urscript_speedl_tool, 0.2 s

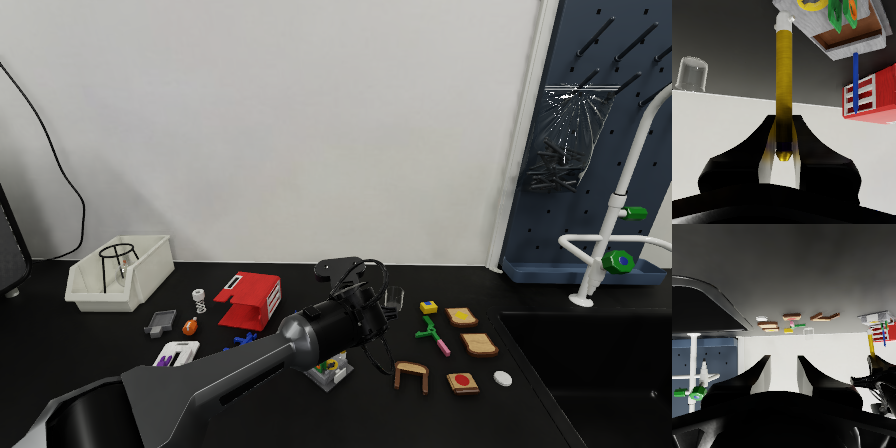R 283 410 183, -5 45 89, -100 -4 -3, 25. L 9 394 481, -7 59 80, -99 7 -14, 12. Camera 531, 0 39 92, 100 0 0

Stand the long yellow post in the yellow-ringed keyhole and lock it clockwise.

speedl(in_tool([-0.002, 0.000, 0.000, 0.00, 0.00, 0.00]), a=5) # right
rq_move(182) # right
speedl(in_tool([-0.002, -0.002, -0.002, -0.01, 0.01, -0.01]), a=5) # left
rq_move(255) # left
